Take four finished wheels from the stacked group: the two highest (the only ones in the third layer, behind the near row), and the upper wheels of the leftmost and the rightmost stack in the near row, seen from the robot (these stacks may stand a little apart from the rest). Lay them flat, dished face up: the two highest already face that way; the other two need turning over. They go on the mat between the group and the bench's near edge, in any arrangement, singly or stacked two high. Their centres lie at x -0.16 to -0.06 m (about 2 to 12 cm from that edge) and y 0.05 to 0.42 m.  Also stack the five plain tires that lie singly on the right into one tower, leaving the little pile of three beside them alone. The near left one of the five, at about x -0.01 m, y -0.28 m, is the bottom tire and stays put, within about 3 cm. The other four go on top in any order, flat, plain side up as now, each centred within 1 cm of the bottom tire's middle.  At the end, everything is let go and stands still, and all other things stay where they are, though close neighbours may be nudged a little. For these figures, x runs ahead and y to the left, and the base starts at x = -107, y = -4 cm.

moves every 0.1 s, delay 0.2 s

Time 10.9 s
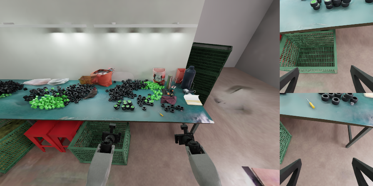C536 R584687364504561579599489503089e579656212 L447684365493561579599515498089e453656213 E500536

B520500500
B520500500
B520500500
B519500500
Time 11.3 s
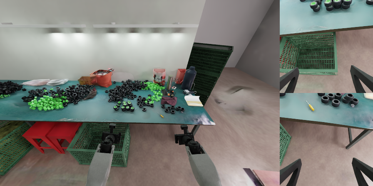C536 R586690363503561579599489504089e582659211 L449687363492561579599515499089e456659211 E500536

B519500500
B519500500
B520500500
B520500500
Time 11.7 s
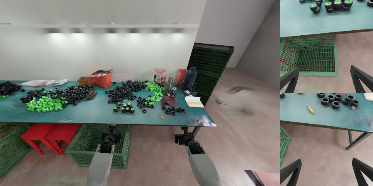C536 R583688363504561579599489503089e579657211 L446685364493561579599515498089e453657212 E500536

B520500500
B520500500
B520500500
B520500500
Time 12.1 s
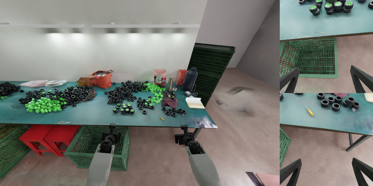C535 R582685366504561579599489504089e578654214 L445682366492561579599515499089e452654214 E500536

B520500500
B520500500
B520500500
B520500500
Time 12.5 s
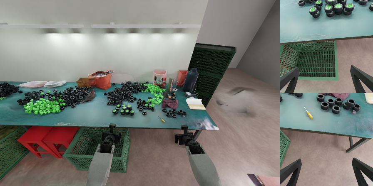C536 R583688367504561579599489504089e579658215 L446685367492561579599515498089e453658215 E500536

B520500500
B520500500
B520500500
B520500500
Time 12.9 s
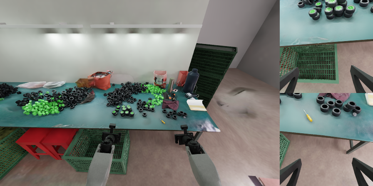C536 R584689365505561579599489502089e577658213 L447686368494561579599515496089e451658216 E500536

B520500500
B520500500
B519500500
B519500500
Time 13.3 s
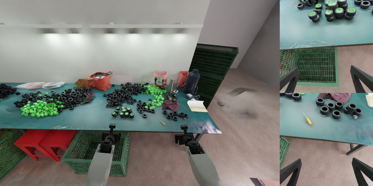C536 R581688364504561579599489503089e576657212 L444685364492561579599515498089e451657212 E500536

B519500500
B520500500
B520500501
B520500500
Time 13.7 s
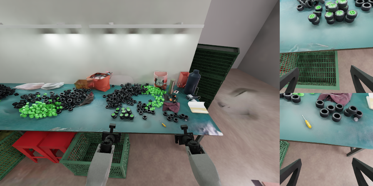C536 R582687364505561579599489503089e576657212 L445684366493561579599515497089e450657214 E500536

B520500500
B520500500
B520500500
B520500500
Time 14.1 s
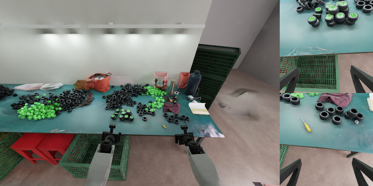C535 R583684364504561579599489503089e578654212 L446681365493561579599515498089e452654213 E500536

B520500500
B520500500
B520500500
B520500500
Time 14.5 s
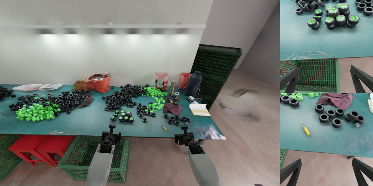C536 R579686362504561579599489503089e574655210 L442683363493561579599515498089e448655211 E500536

B520500500
B520500500
B520500500
B520500500
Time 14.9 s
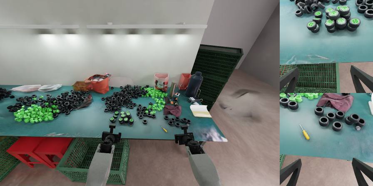C536 R584686365504561579599489503089e580655213 L448683366493561579599515498089e454655214 E500536

B520500500
B519500500
B519500500
B519500500
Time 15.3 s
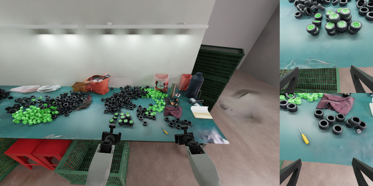C536 R583686364505561579599489503089e577656212 L446683366493561579599515497089e451656214 E500536

B520500500
B520500500
B520500500
B520500500
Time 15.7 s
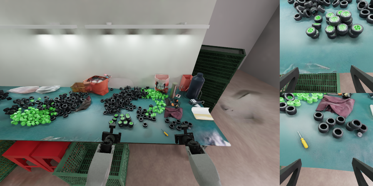C536 R583686364504561579599489503089e578655212 L446683365493561579599515498089e452655213 E500536

B520500500
B520500500
B520500500
B520500500
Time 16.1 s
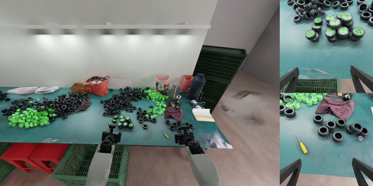C536 R584686363505561579599489503089e578655211 L447683364493561579599515497089e452655212 E500536

B520500500
B520500500
B520500500
B520500500
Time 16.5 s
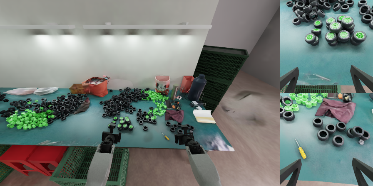C536 R583685364505561579599489502089e577655212 L446682366493561579599515497089e451655214 E500536

B520500500
B520500500
B520500500
B520500500
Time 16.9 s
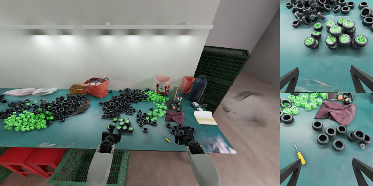C536 R582688363504561579599489503089e577658211 L445685364493561579599515498089e451658212 E500536

B519500500
B519500500
B519500500
B520500500
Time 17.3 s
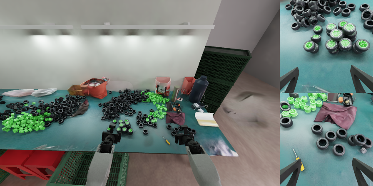C535 R584684365504561579599489503089e579653213 L448681366493561579599515498089e454653214 E500536

B520500500
B520500500
B520500500
B520500500
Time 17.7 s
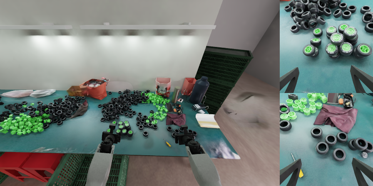C536 R581688364504561579599489504089e577657212 L445685365492561579599515498089e451657213 E500536

B520500500
B520500500
B520500500
B520500500
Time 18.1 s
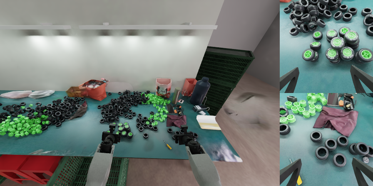C535 R583685364505561579599489502089e576654212 L446682366494561579599515497089e450654214 E500536

B520500500
B520500500
B520500500
B520500500
